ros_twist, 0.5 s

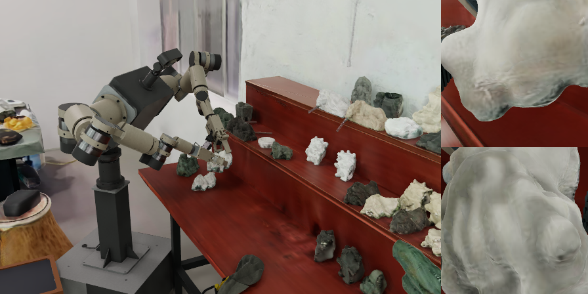R 455 -150 183, 29 80 -52, 94 -35 -1, 72. L 477 -119 193, 55 -57 -61, -41 45 -79, 65. Camera 1038 -1740 861, -32 88 -34, 94 34 0

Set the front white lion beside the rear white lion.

right_twist: {linear: {x: 0.000, y: 0.000, z: 0.000}, angular: {x: 0.00, y: 0.00, z: 0.00}}
right_gripper: {position: 0.076}
left_twist: {linear: {x: -0.001, y: -0.002, z: 0.000}, angular: {x: 0.00, y: 0.00, z: 0.00}}
left_gripper: {position: 0.025}
